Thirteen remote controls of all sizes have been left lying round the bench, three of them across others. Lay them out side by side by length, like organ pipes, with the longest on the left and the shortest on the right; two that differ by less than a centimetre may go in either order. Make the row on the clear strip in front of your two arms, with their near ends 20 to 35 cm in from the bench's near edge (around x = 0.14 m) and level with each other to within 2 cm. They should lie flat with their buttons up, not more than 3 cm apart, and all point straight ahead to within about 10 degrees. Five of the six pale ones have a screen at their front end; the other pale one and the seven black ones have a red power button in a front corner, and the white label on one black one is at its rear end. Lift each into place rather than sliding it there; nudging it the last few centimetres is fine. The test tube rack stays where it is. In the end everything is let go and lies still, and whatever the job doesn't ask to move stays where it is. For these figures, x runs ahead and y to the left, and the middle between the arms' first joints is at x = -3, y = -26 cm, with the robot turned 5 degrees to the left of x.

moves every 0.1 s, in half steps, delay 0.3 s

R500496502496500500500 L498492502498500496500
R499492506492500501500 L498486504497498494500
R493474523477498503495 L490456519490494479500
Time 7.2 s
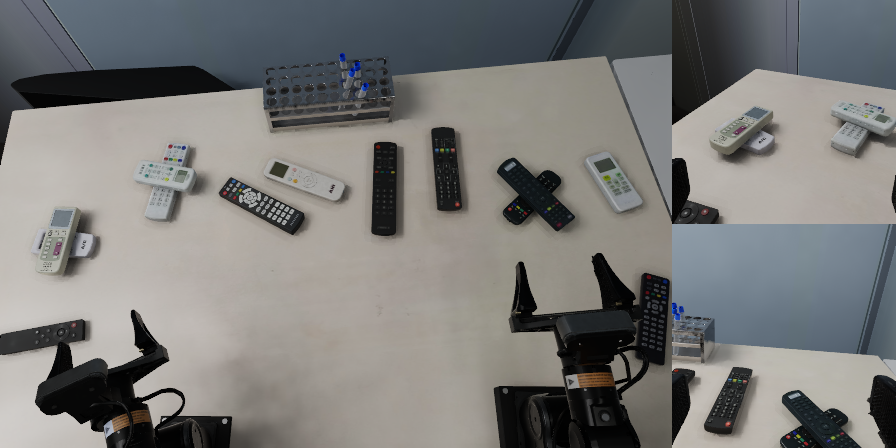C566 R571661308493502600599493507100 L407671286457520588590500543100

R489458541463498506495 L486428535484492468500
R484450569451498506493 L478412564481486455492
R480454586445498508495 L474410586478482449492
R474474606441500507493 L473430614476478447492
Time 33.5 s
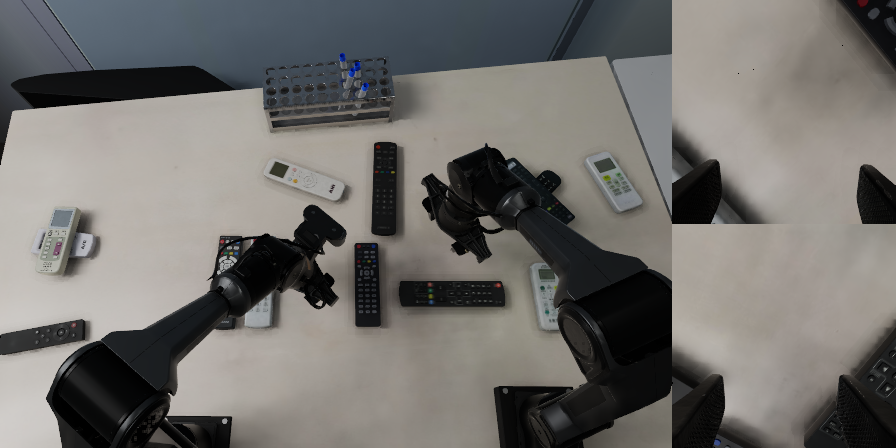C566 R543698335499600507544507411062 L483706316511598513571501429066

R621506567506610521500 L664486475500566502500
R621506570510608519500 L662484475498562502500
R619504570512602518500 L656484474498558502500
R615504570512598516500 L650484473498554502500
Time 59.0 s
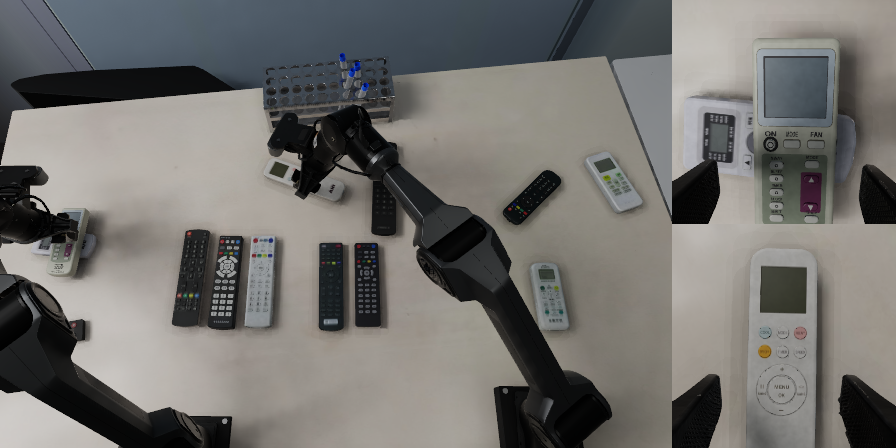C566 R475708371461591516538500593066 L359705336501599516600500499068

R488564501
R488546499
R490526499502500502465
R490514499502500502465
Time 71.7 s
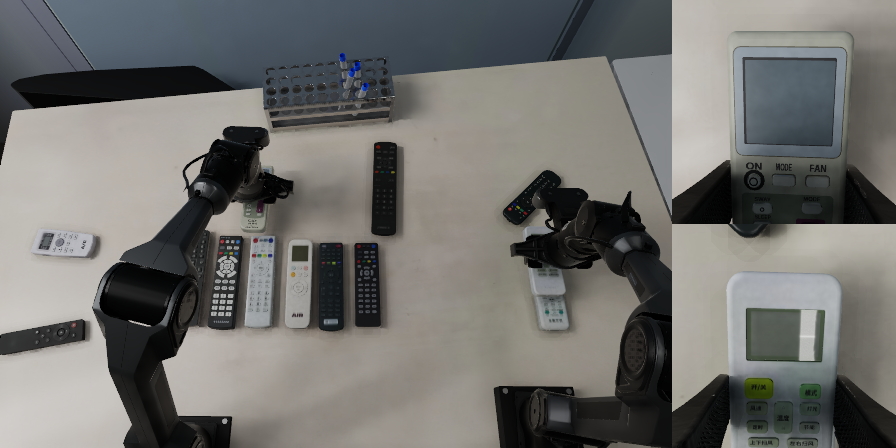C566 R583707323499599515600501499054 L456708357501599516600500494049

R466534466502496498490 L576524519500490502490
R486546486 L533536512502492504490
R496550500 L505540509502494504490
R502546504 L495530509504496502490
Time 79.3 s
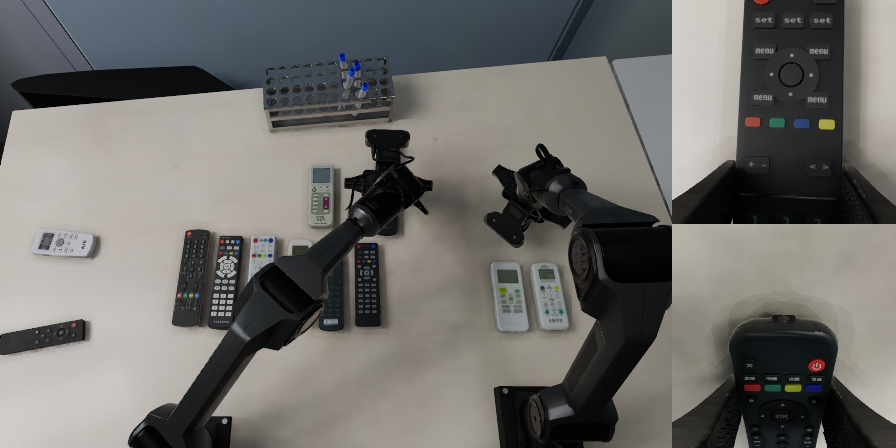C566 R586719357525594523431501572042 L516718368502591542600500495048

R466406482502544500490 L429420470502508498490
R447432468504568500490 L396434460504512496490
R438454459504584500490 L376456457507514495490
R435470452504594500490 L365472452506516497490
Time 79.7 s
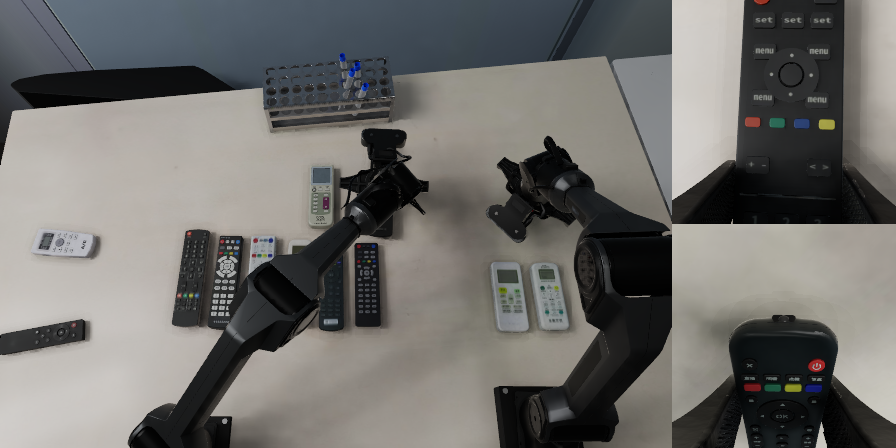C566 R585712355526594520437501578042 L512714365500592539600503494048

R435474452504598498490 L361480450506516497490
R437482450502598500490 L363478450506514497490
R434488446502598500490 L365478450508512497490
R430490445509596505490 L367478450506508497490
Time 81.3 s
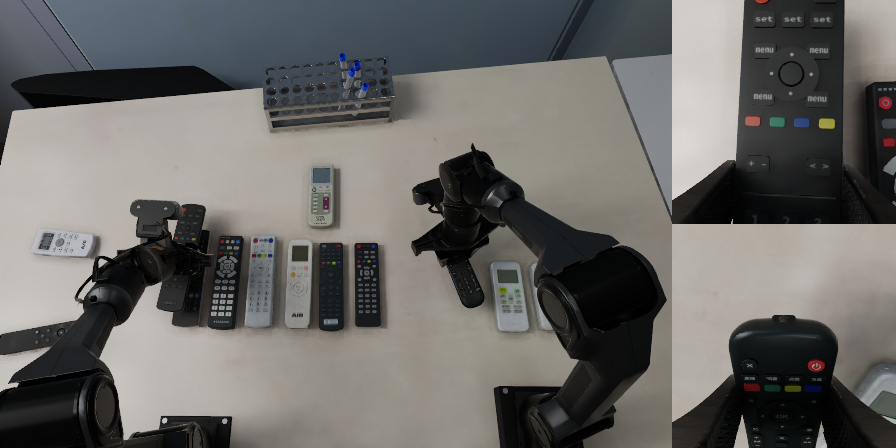C566 R543706324504598481596502527042 L417708327502592539600500495048

R484552486481512492490 L488552497
R486538496491504495490 L498544502
R488526503 L500532504
R487510507 L500516504
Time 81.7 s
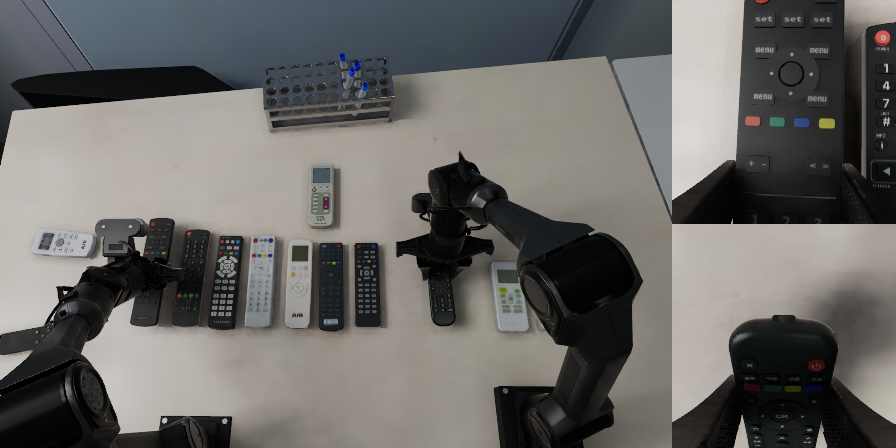C566 R538714318500595469600501502042 L406713322501591541600499500048

R487500507 L502506504
R489496505 L504504500
R489496505 L504504498
R489496505 L504504498
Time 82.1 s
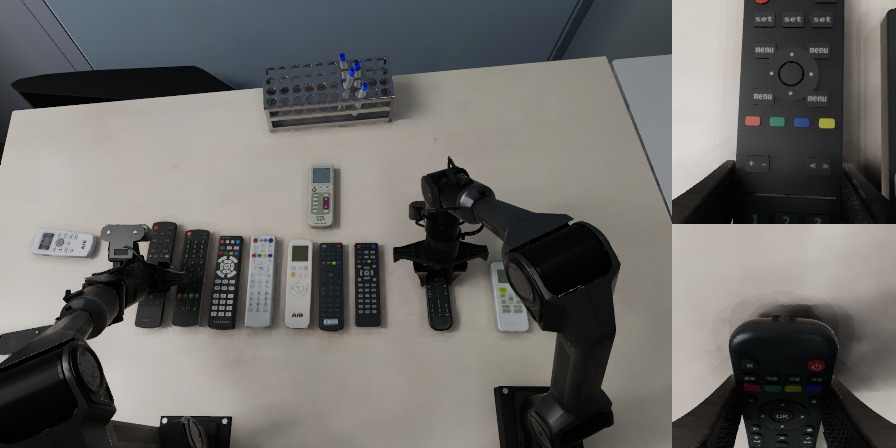C566 R538719318502594465600499501042 L405718323500591542600500500048

R489496505 L504504498
R489496505 L504504498
R492496503 L504504498
R496496502 L504504498
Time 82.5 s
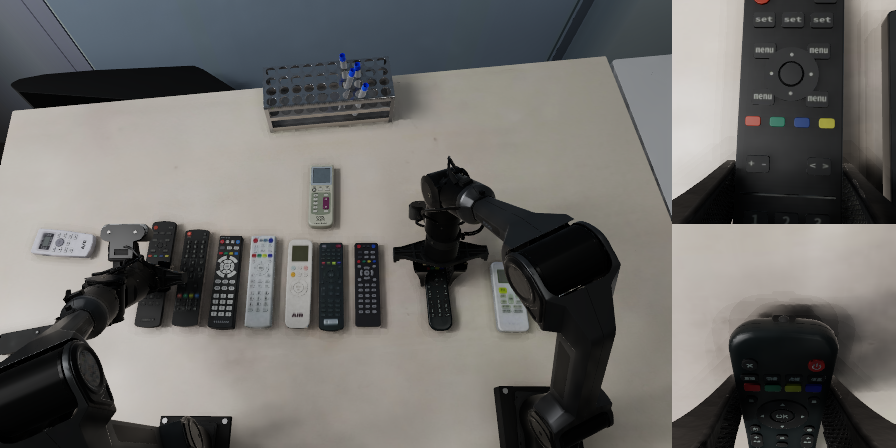C566 R537719318502594465600499501042 L405718323500591542600500500048

L502504498
hold
hold
R500498500500500500514 L502502498500500500514
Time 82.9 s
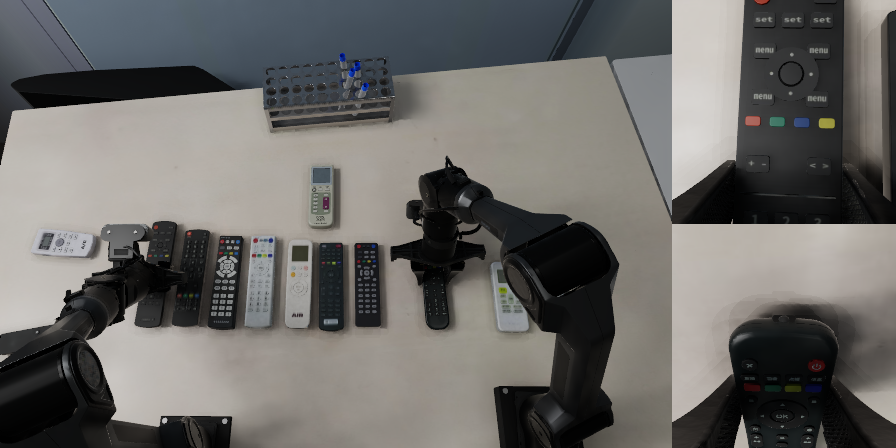C566 R536719318501594466600500501042 L405718323500590543600500500048

R500496500500500500511 L502500498500500500511
R500488498500500500507 L502490498500500500508
R500480498 L500478502
R500452500505500505500 L500464502
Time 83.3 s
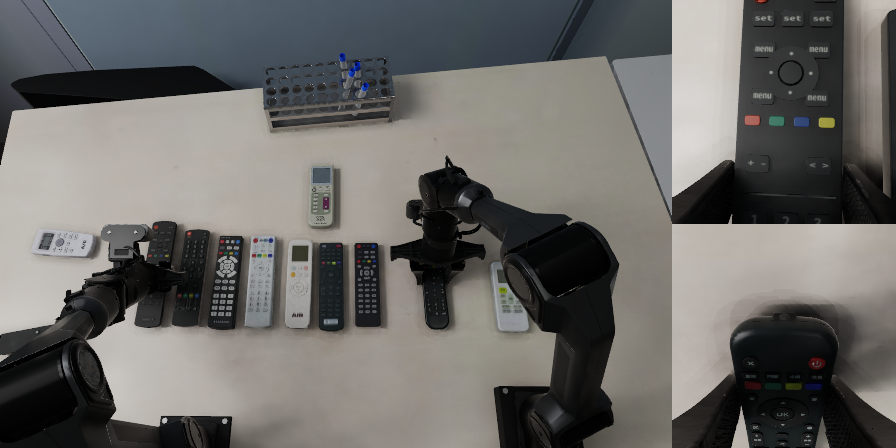C566 R536719318501594466600500501049 L405719322500591542600500500055

R496428502515500510500 L499450506
R480424516521498509500 L497438512
R467432524523498507500 L496434514504500500500
R447458536522498501504 L476430517502482500500
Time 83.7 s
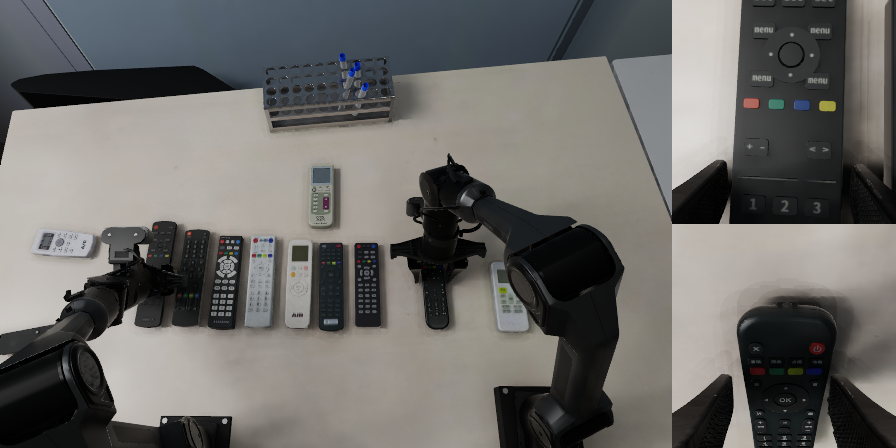C566 R535715319499595468600501501053 L405718321500592540600500501059

R434474549523498495500 L457426519500464502500
R429488558523498493510 L445442522500452502500
R431498560523498489508 L443458524500450504500
R431504560525498491508 L447472522500452502500
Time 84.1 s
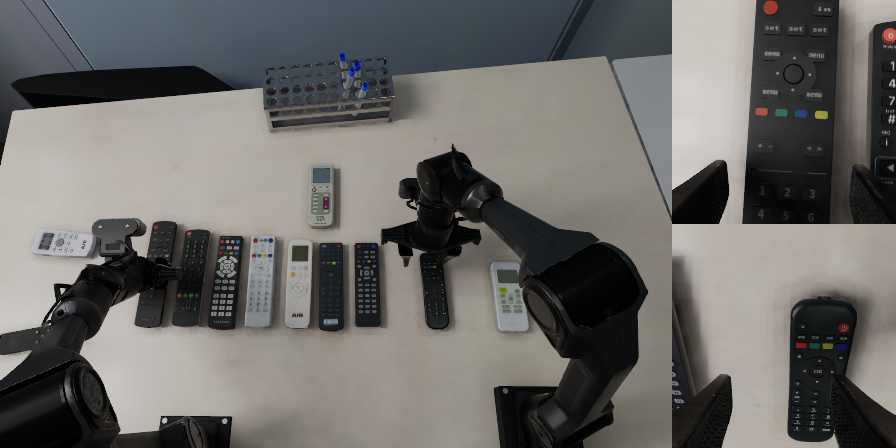C566 R528705324495598481600506501055 L404711322500592539600498505059

R432504563529500493505 L447482522498454500500
R430502564533500496500 L429484526496438498510
R428502568535502496500 L412484532496422498510
R425500572536502498500 L395482534494412497509
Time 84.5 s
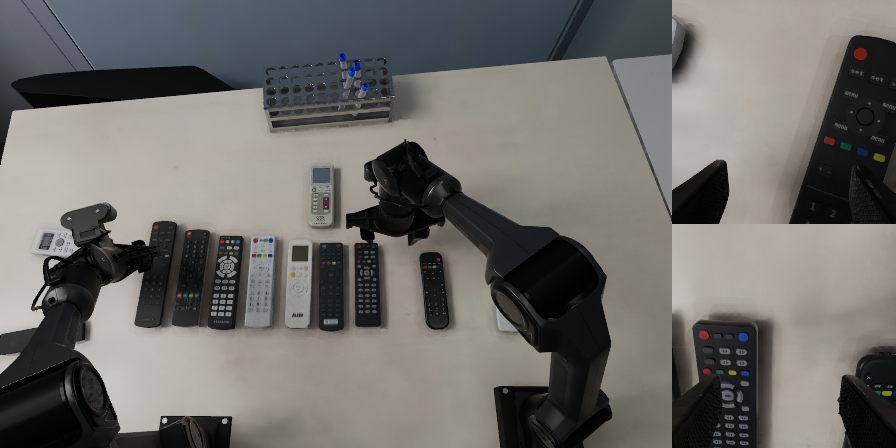C566 R515704333498600495600502503066 L395706324489593535595500531059

R423500574538502498500 L389480533494408497500
R423498574538502498500 L388480531496408496500
R423496574538502498500 L390480527496410496500
R427496570538502500500 L394480526498414496500
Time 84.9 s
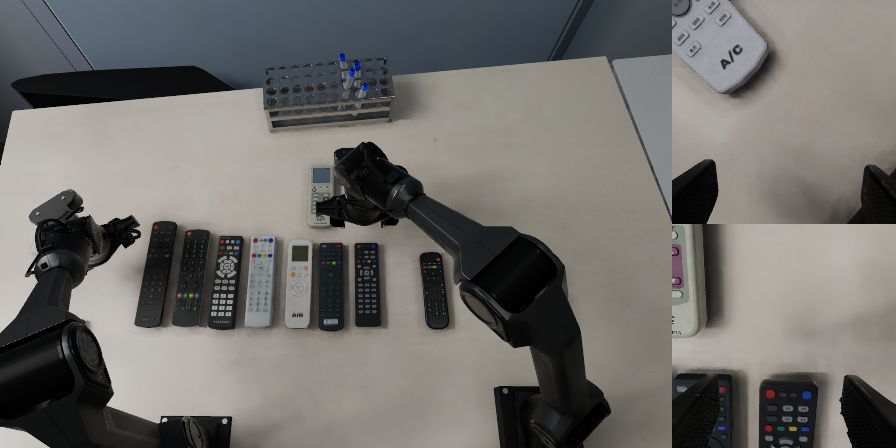C566 R502704343499599512600501502067 L382706330479595524574500567071

R430496568536502500500 L398480524499418494500
R447502554530502500500 L421486517498436496500
R463508542522502499500 L445490510500454498500
R483516526514500498500 L472498501500474500500
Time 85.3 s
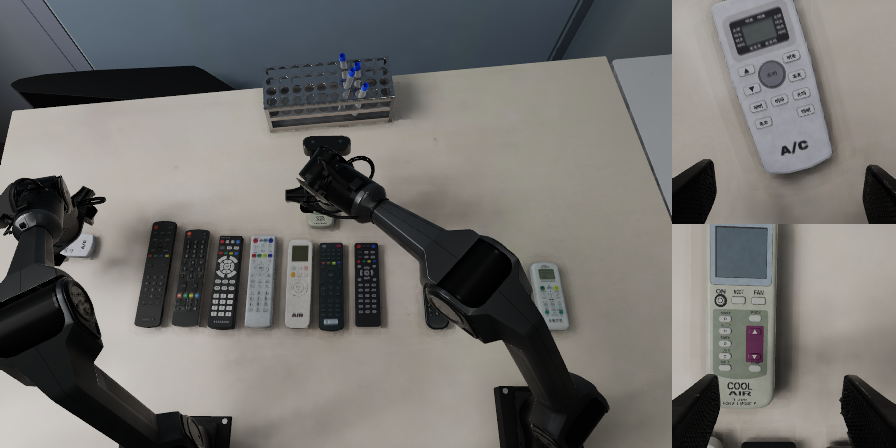C566 R489704353499595531600500501067 L365707335475596509535500594072

R492520519508498499500 L484502500502486502500
R498514514506498499500 L490496501502494504500
R499506510 L492488503504496504500
R501502508 L492484503504498504500
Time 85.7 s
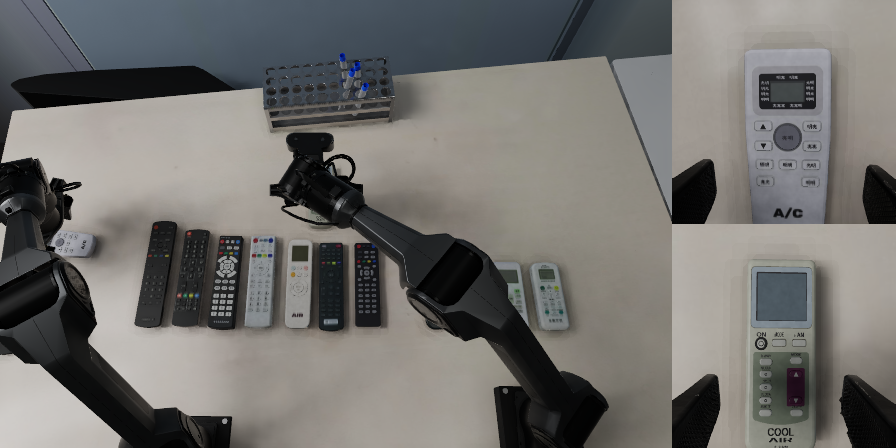C566 R483706358500592540600500499067 L357709337476597501512501599072

R501502508 L492482503504498504500
R501502508 L492482503504498504500
R501502506 L492482503504498504500
R501502506 L492482503
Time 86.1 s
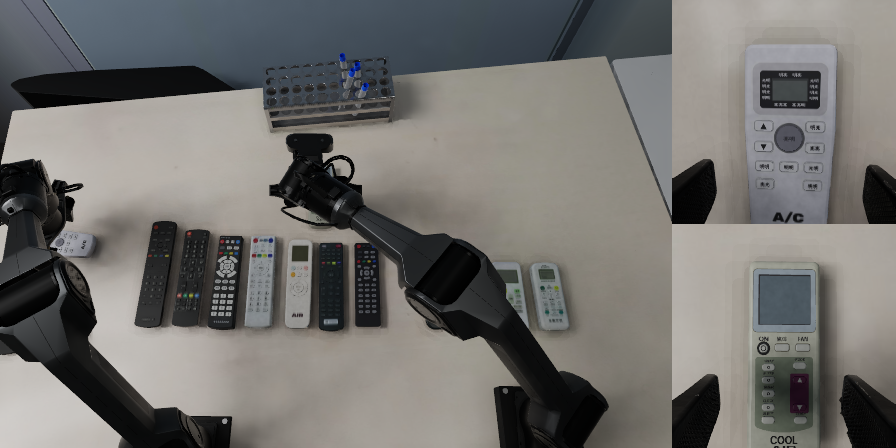C566 R482707359500591540600501499067 L357710337477597501510502599072

R502502504 L494484503
R502504500 L494486501
R502504498 L496488502
R502504498 L498490500
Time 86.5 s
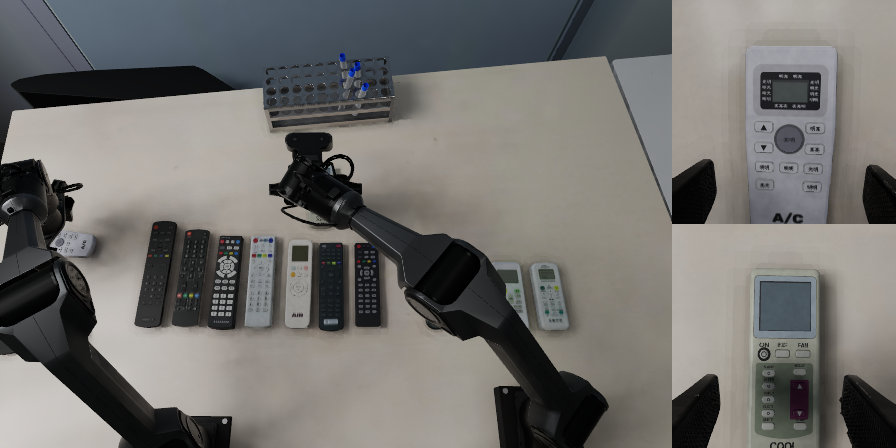C566 R482707360500591542600500500067 L357710337477597501510502599072

L498494500
hold
hold
hold
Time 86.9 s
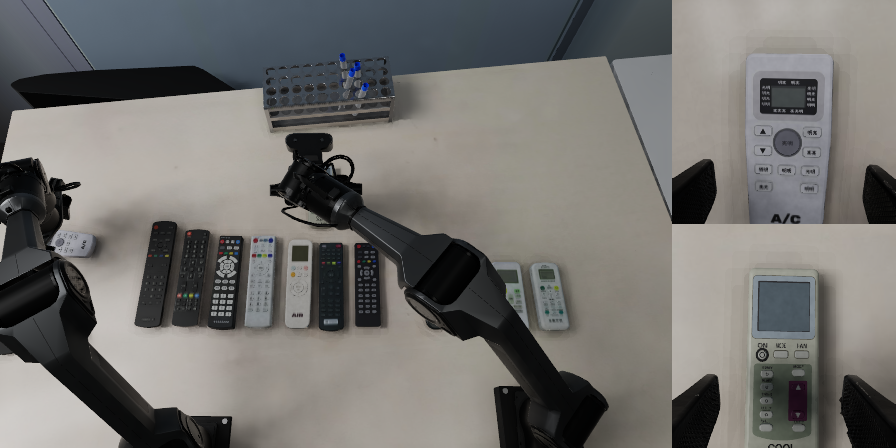C566 R483707360500591542600500500067 L356708337475597502510501600072

R503520512 L498524498
R505540523 L495548495496500500500
R505554525 L493564495
R505558525500504500500 L495578495
R506540521 L498568496
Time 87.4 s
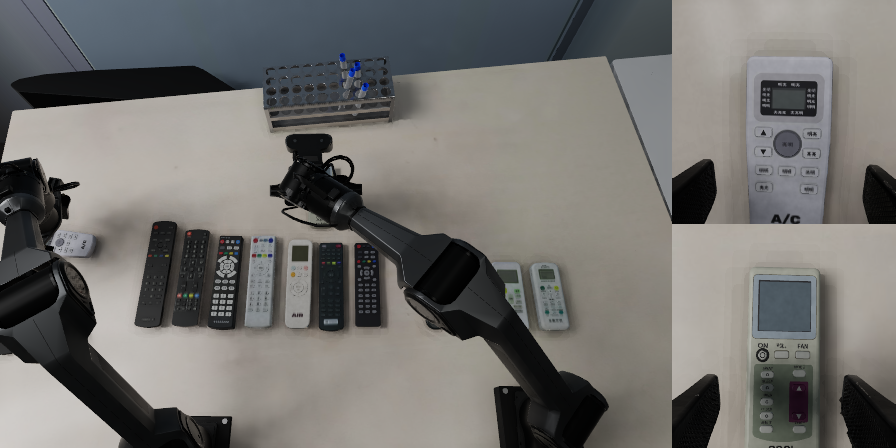C566 R482709360500591542600500500067 L356708337475597502509500600072

R502524516 L500552496
R500504514504502502466 L502534496498502498467
R501494512504502504466 L502526496498502498467
R503494510502502502480 L504522496498502498480
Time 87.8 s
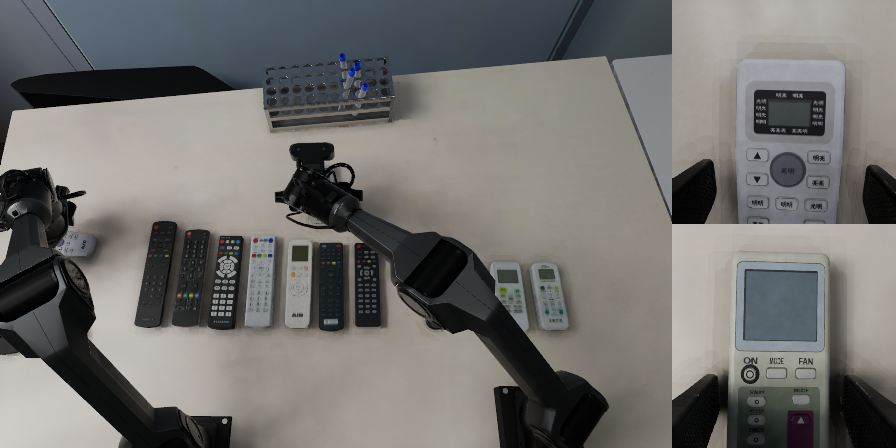C566 R483719362502591541600498500067 L355716337475597501509501600072

R503496508500502502486 L504522496498502498486
R503496508500502502486 L504522496498502498486
R503494508502502502486 L504522496498502498486
R502486504 L502508498
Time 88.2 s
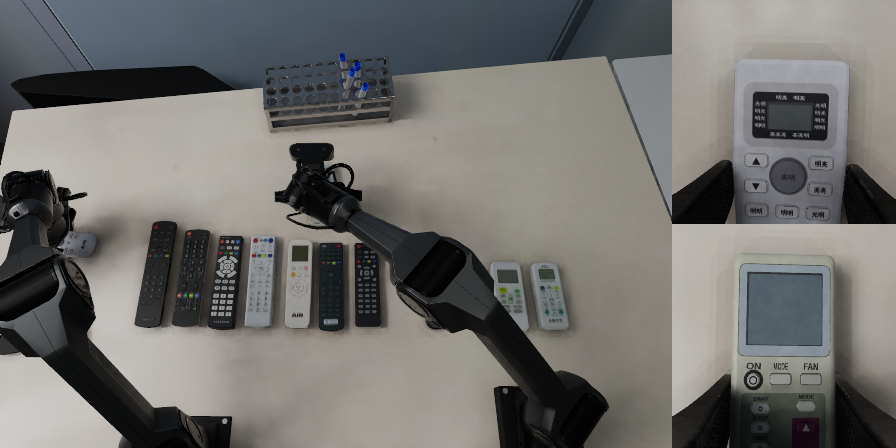C566 R483720362501591542600499500049 L355717337474597502509501600053

R496478500500500502490 L500494500500500500490
R498452496 L506468501500502500490
R501426494 L512444501
R518418480500498500490 L552434504500512498490
R536416468502496502490 L589428512500522498490
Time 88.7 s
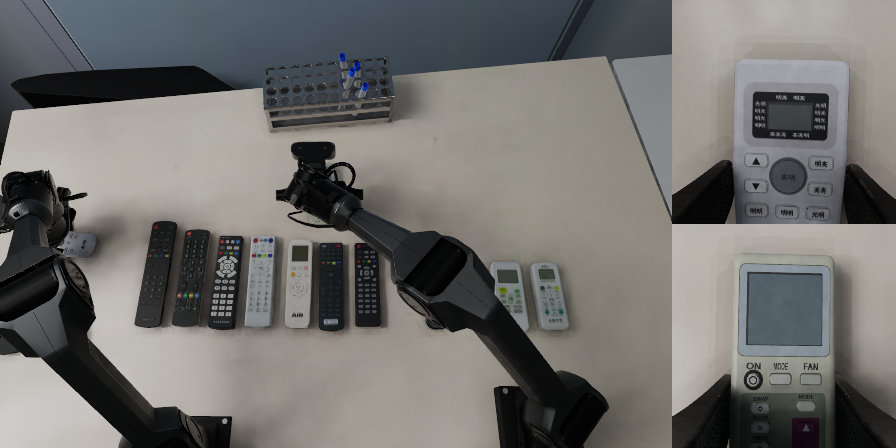C566 R483719363501591542600499499049 L355717337474597502509501600053

R560444455502494502490 L641450520500536498490
R571472446502492502490 L676476525498546498490
R577488445502492502490 L692490525498552498490
R579490445502494502490 L692492527502554500490
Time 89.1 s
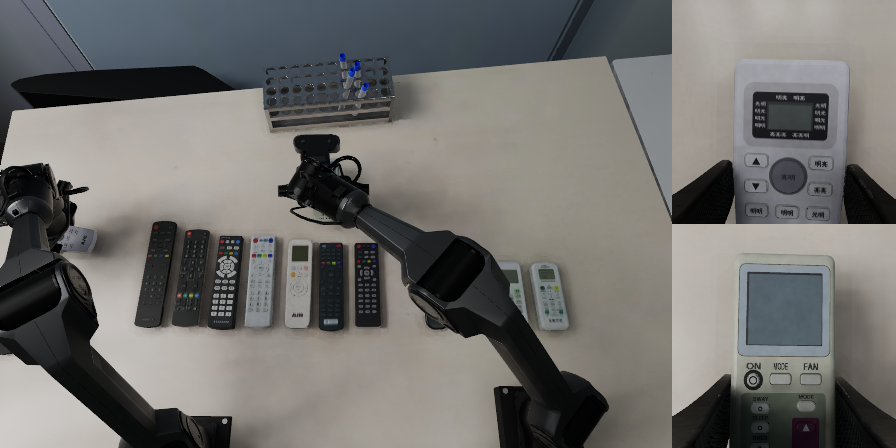C566 R487709360501591541600499500049 L361709337474597503516501599053

R577486447504494502490 L688490528504556500490
R577484447504494502490 L686488528506558501490
R577486445506494503490 L686488528504558500490
R579488445504496502490 L686488526504560500490
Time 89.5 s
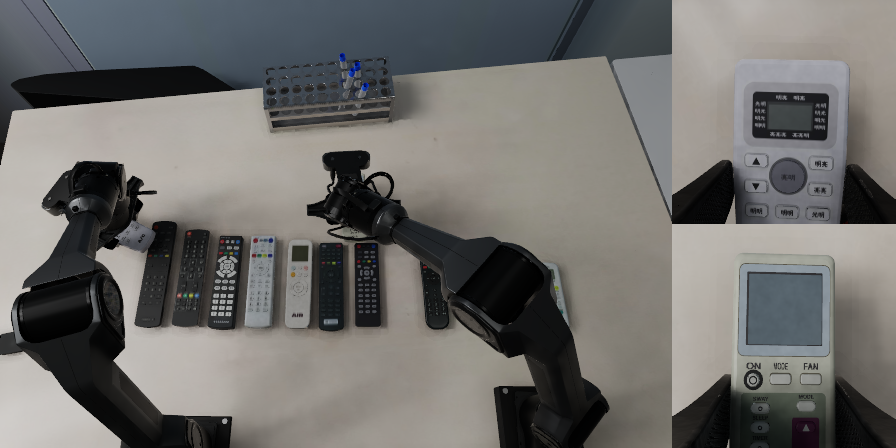C566 R501709350500592540600498504049 L392708340478597508543503590053

R579490445 L686488524504560500490
R579492445 L687488522504560500490
R579492443 L687488522504558500490
R579492443 L688488526502558500490
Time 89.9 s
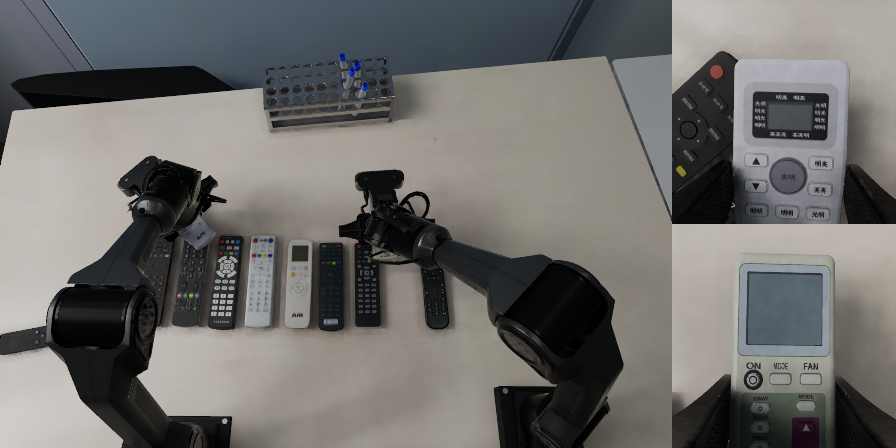C566 R515708340499592540600498506049 L423708344482597515570502572053

R579492443 L690492524500556500490
R579494443 L689494520498554500490
R579496443502502500490 L688494514498550500490
R581496443 L688494512498548500490
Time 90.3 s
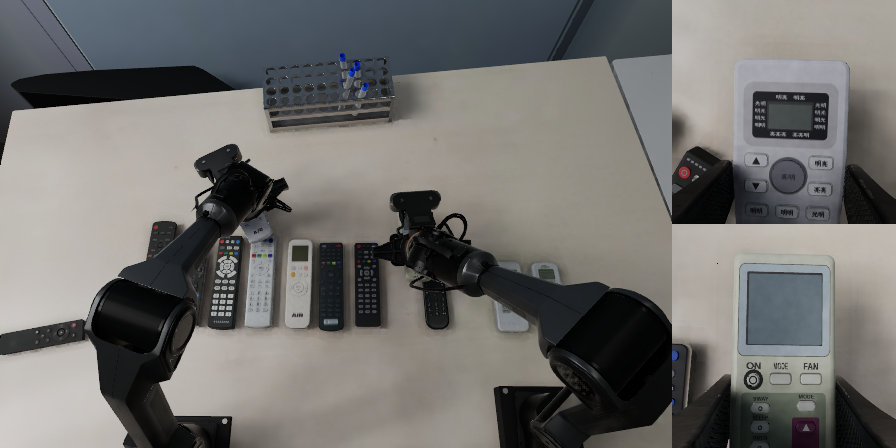C566 R529707330499591540600499506049 L453707349488596523589500545053

R579500443502506500490 L684498511498544500490
R577506445502508500490 L680502509498540502490
R559522457502506500490 L640520504498530502490
R544536469 L603534500496522502490
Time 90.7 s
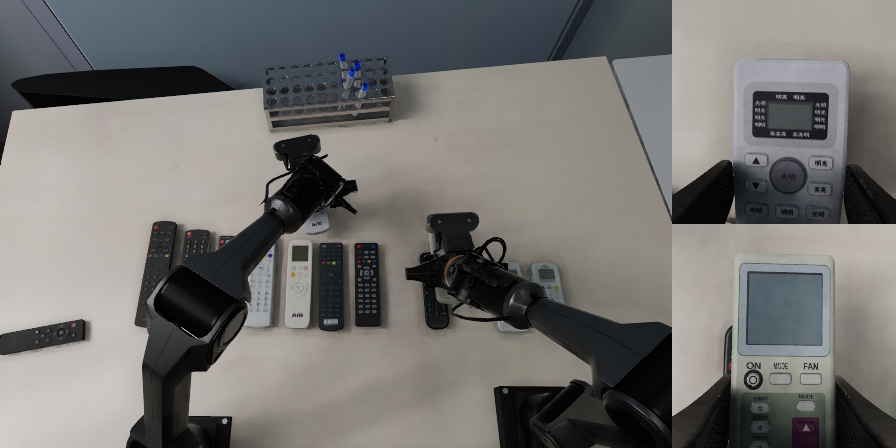C566 R543707320499591541600499504049 L484707353495596526598500519053

R522546486 L555546496496512502490
R506552497504500502490 L525550497496506500490
R500546500 L510540497
R498536498 L510528499
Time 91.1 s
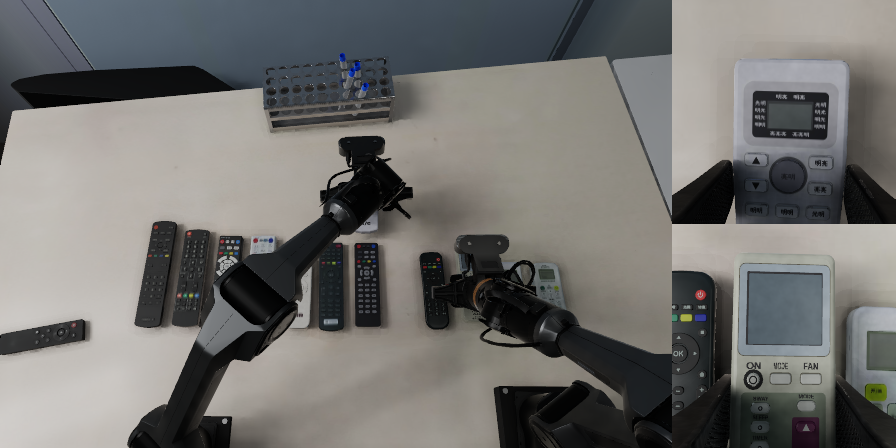C566 R553711313501591541600498500049 L506712355499597526600501502053

R498522496 L508516499
R501512494 L506512497
R503506494 L505510495
R503506492 L505510495
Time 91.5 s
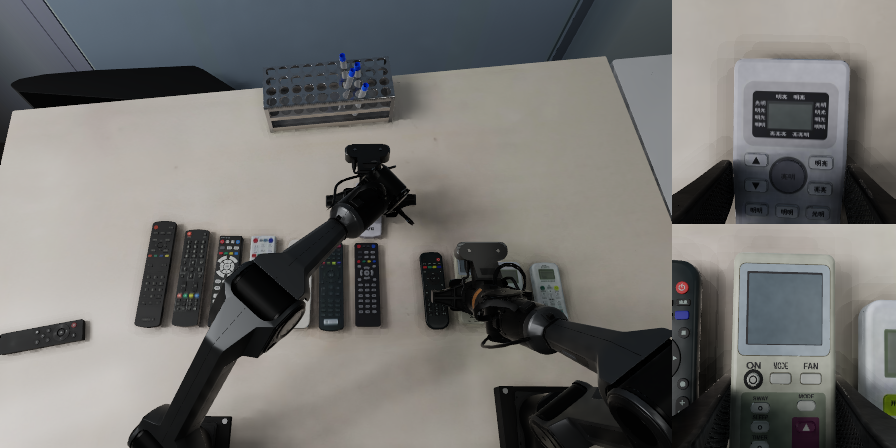C566 R552718314499590543600501500049 L507717355499597525600501500053

R503506492 L505510495
R505506493 L505512495
R505504495 L504510496
R502502496 L502510496
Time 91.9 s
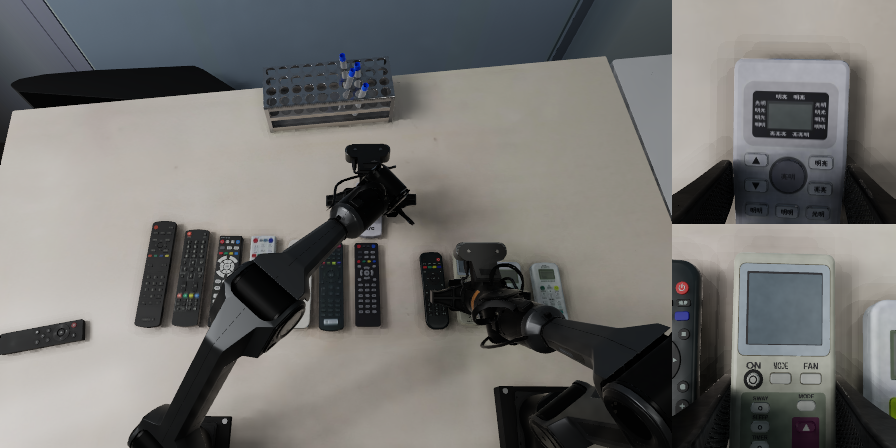C566 R552718314499590543600501500049 L507717355499597525600501500053

L502510496
L502508498
L502510498
L502508498
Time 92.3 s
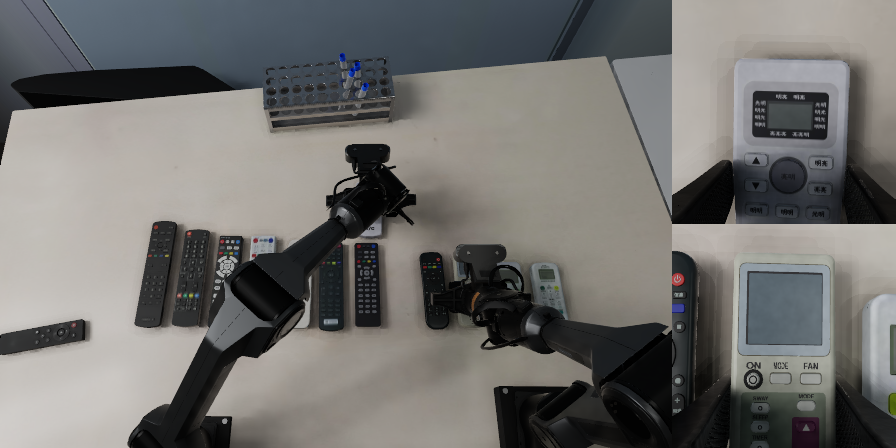C566 R553719313499591542600501500049 L507717355499597526600501500053

R504498500500502498514 L500508498500500500514
R504498500500502498512 L500506498500500500512
R504488500500502498508 L500496498500500500508
R500480502 L500474498
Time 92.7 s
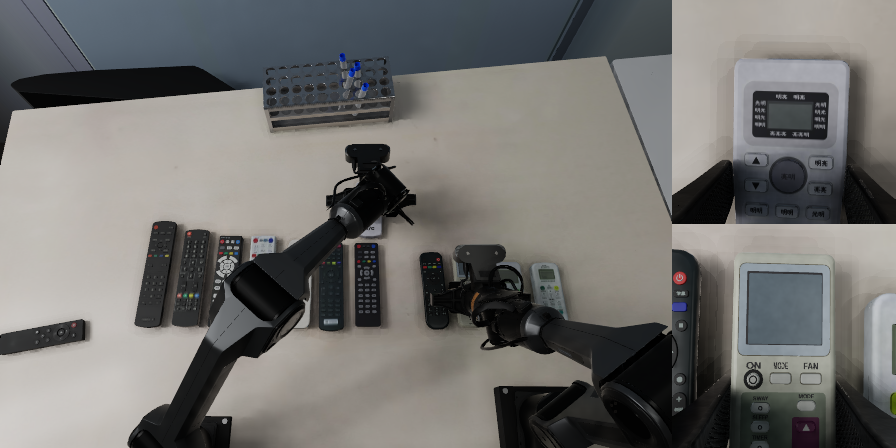C566 R552719313499591542600500501050 L507717355499597526600501500054

R498468504 L498444498
R493456507 L496416498
R491448509 L469404486498496500500
R491446509 L444400479498492500500
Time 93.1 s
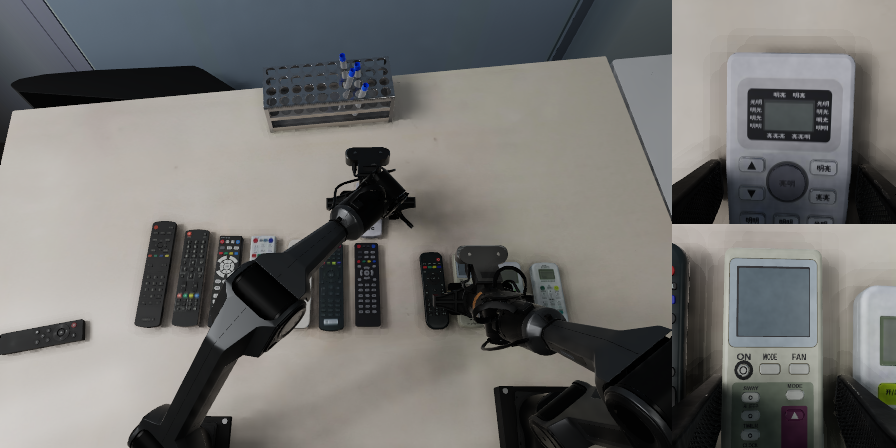C566 R554718312502591541600498500060 L508720355500597525600501500064

R480442516500498504500 L400424460494486499500
R471438525498496504500 L361454448490478501500
R458452535498494504500 L340474441488472501495
R453468541496494504500 L338478441490470497495
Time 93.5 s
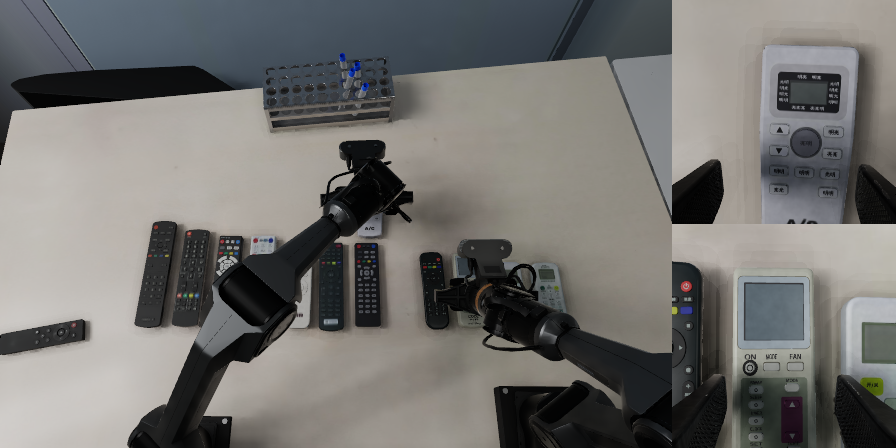C566 R553711313502591541600498499060 L503710351499597523600501503064

R450484547496496504509 L340476441493466495495
R448492546494496503509 L342476439493462493500
R448494546494496501508 L344476439493458493500
R446494546496496502500 L344478439493456493500
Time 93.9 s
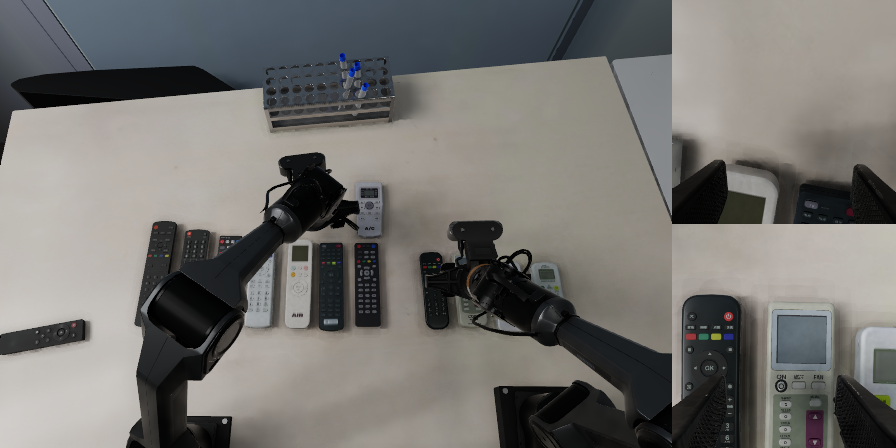C566 R548705317501592538600498502062 L477708341495599513598503517059

R448494546496498502500 L342480439493452493500
R446494546494498503500 L342482439493448493500
R446492546494498503500 L342482437493444493500
R449492544494500503500 L342482435493442491500
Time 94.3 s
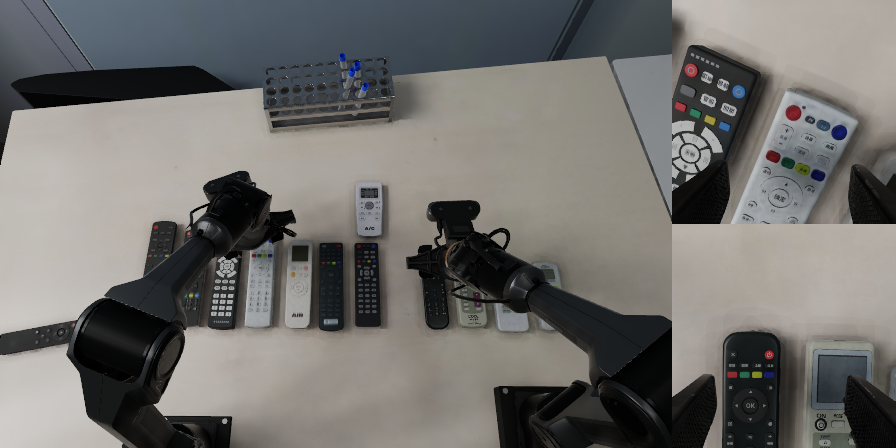C566 R540705324500594535600499503071 L450707330495600505591502541058

R449492544494500501500 L343482433493438491500
R449492544 L343482431493436489500
R448492546496500502500 L343482429491434489500
R448492546494500503500 L345482428491434487500
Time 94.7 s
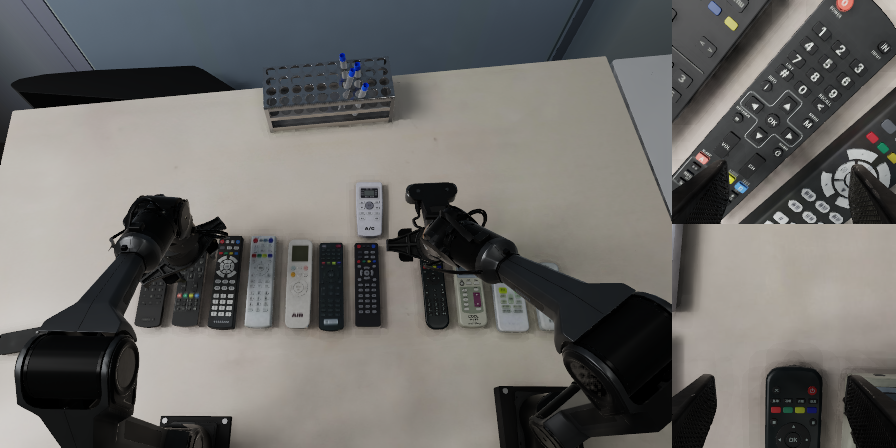C566 R532705331500595530600499503071 L424707320499600499572501570058

R448492546494502503500 L345482428493434487500
R449492544494502503500 L345484432495436487500
R449492544494502501500 L345486434498440486500
R447492544494502501500 L345484434498442486500
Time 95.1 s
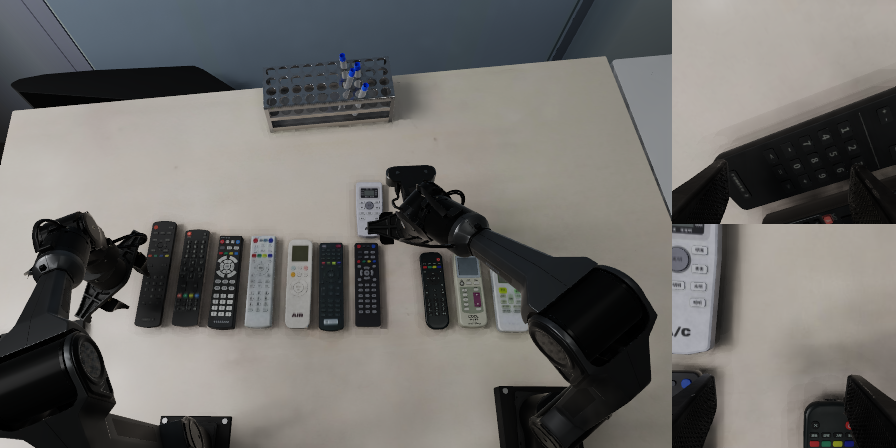C566 R525705338500596526600499503071 L397706309506600497538501592058

R447490542494502503500 L350484436503448490500
R449490542496502504500 L356482437507454495500
R451490541496502504500 L395488451506468497500
R453490541496502504500 L427494467504480496500
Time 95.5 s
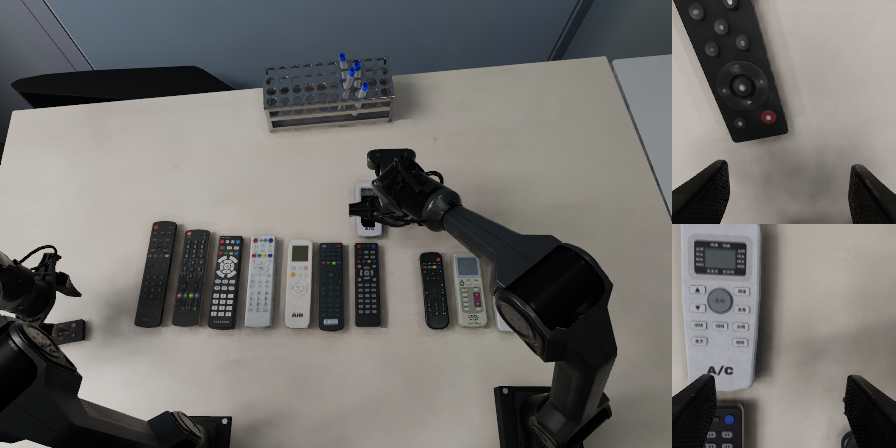C566 R517705345501598522600499501071 L370707298514599499501500600058

R462496532 L468502484502494496500
R471502523498500502500 L489506495501500494500
R482510514
R489514509 L498492500
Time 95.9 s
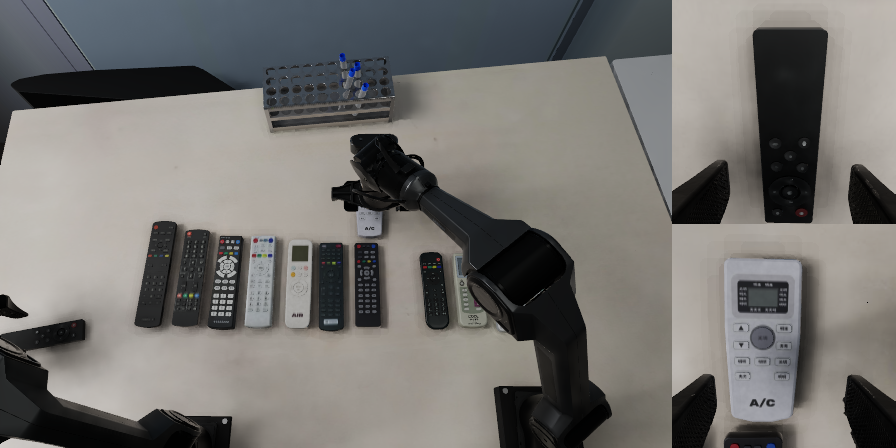C566 R510705351501598518600499499071 L352708290515599505481498598058

R491508507 L498486502
R491500507 L498482502
R491496507 L500486500
R491494507 L502490498
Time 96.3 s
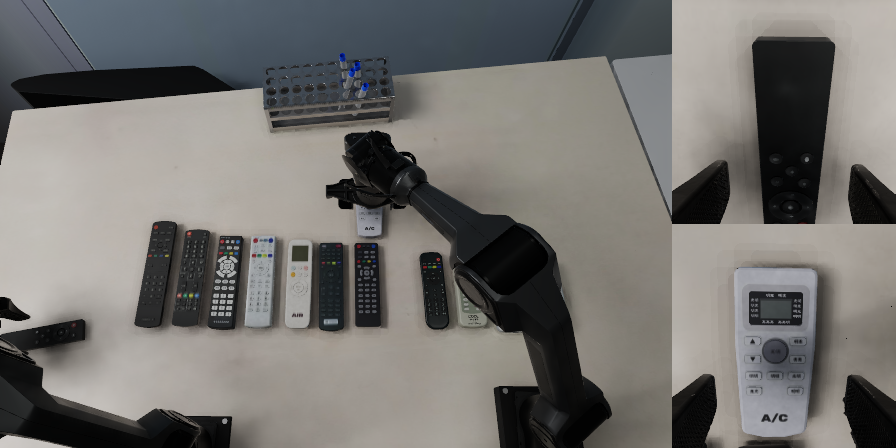C566 R508708353502599516600498499071 L352710290517598505480498598058

R491494507 L502492498
R491494507 L500494500
R493494505 L498494500
R493494505 L498494500
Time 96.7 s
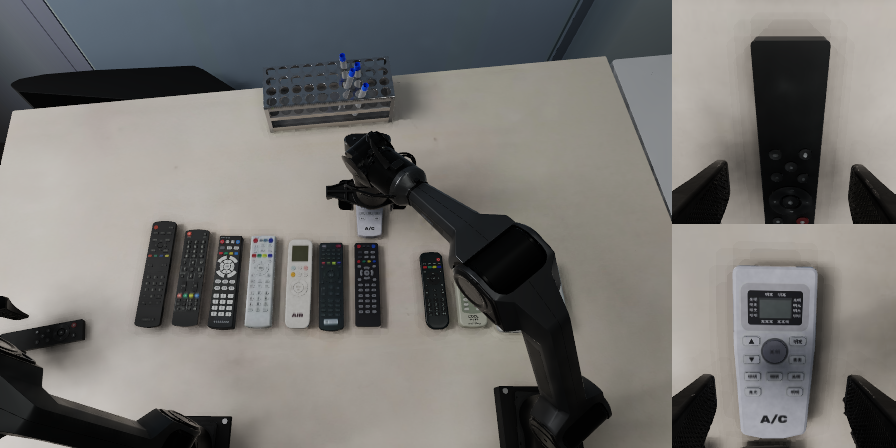C566 R508708353502599516600498499071 L352709290518598505482498598058

R496496504 L498496500
R498496502
hold
hold
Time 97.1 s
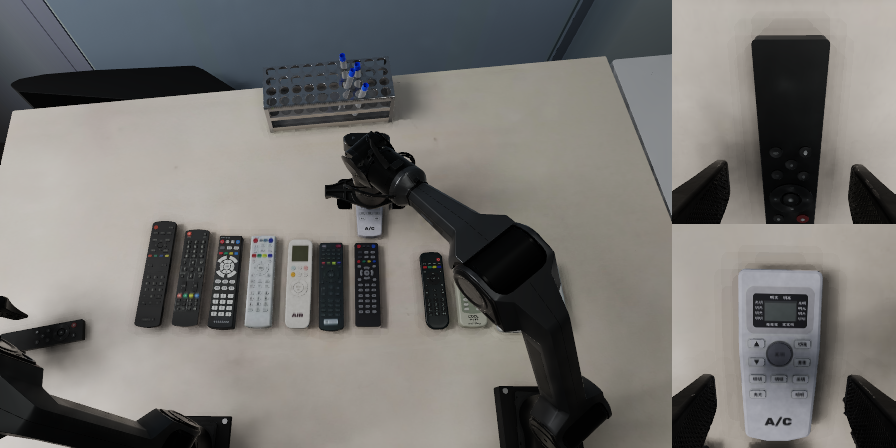C566 R507708353501599517600499499071 L352709290518598505482498598058

hold
R505520505 L508526503496500496500
R511542509500500498500 L516552504493500491500
R511560509 L518568504493500491500
R513572506 L518578502493500491500
R516560504496502496500 L514564504497500494500
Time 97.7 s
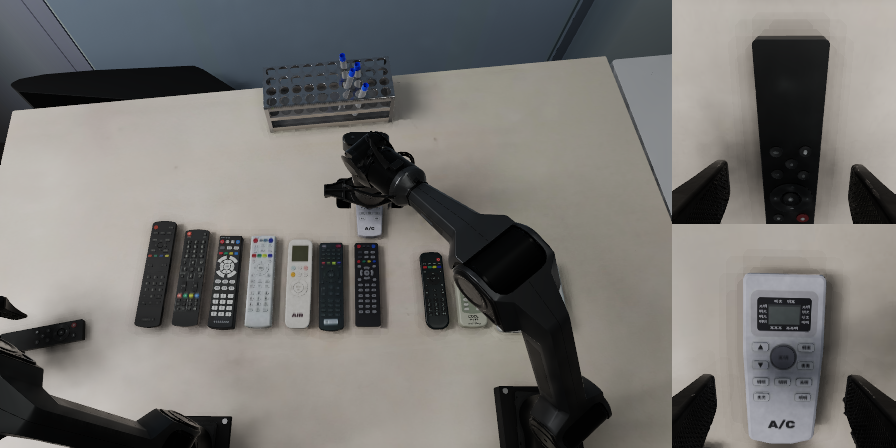C566 R507708354500598518600500500071 L352709290518598505482498598058

R516544502 L508548503
R516526502498502496466 L506530503498500498466
R516516502498502496466 L506522501498500498466
R516514500498502496480 L508520501498500498480
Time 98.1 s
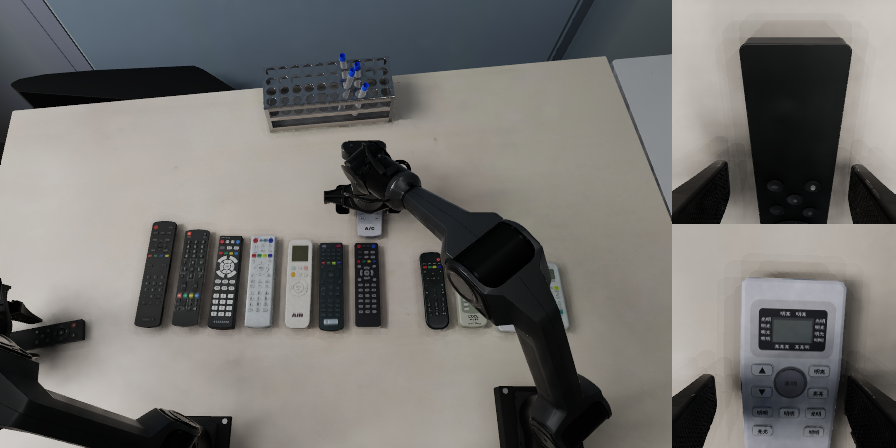C566 R506717355499598518600500500071 L353717290522598503482501598058

R518514500498502496485 L508520501498500498485
R518514500498502496485 L508520501498500498485
R516514500498502496485 L508520501498500498485
R510502499 L504504500
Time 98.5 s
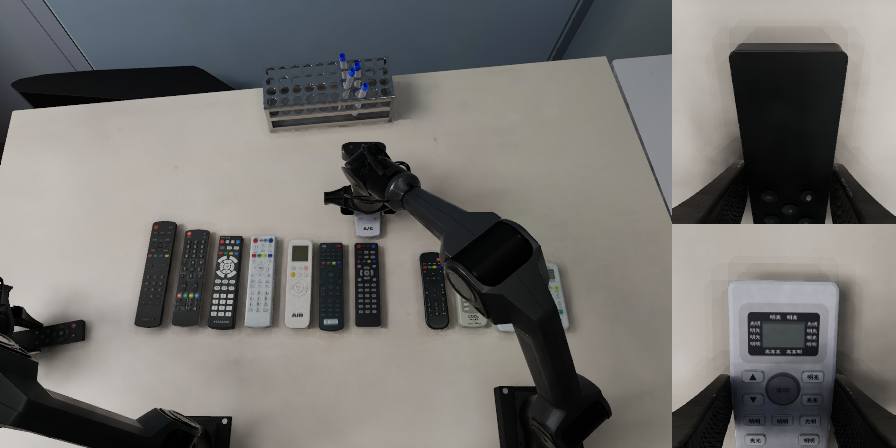C566 R506718355499598518600501501053 L353718290522598503482501598039

R504490498498502498490 L500488500500500500490
R506464497 L504462500500502502490
R511438495498500498490 L506438503500506502490
R528428487500496498490 L530428522501530506490
R540422483502492500490 L550428538503554508490
R560442473502488502490 L580450556501586506490
R574466466500486502490 L606474561498604502490
R579482463500484502490 L622488561494616499490
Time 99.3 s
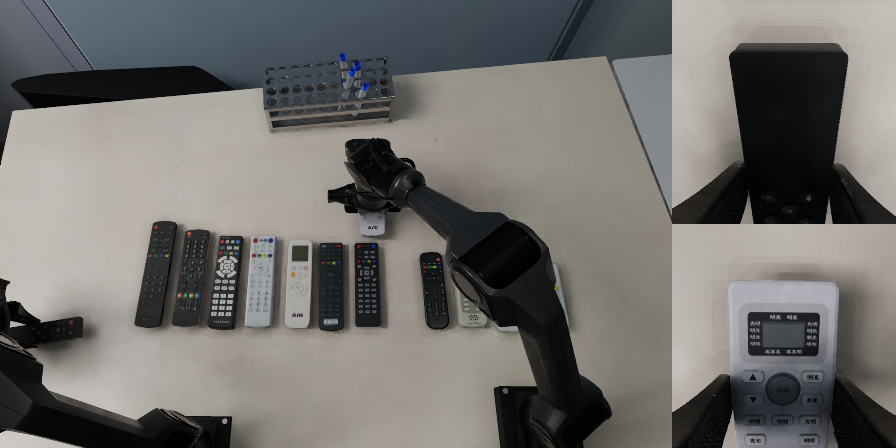C566 R509712353501599516600499501053 L355712292520598503488499599039

R577486465502484504490 L626492561492622499490
R572486466504486504490 L626490557494624499490
R572484466504486504490 L627490553496626502490
R572484466504488504490 L633490548496628502490
